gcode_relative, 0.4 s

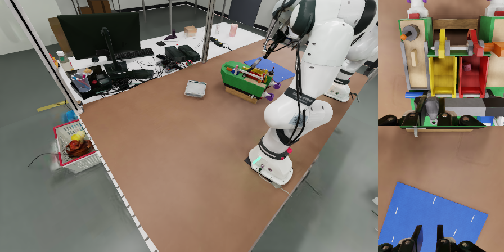R 488 -275 380, 4 1 -100, 97 23 4, 22. L 413 14 284, 24 3 -97, -22 97 -2, 19. Camera -50 1170 752, 47 -48 -74, -66 -75 7

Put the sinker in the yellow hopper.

T1 G91 G1 X0.0 Y0.0 Z0.0 A0.0 B0.0 C0.0 S21.9
T2 G91 G1 X0.5 Y1.1 Z-30.4 A-0.1 B-0.2 C-0.3 S0.0
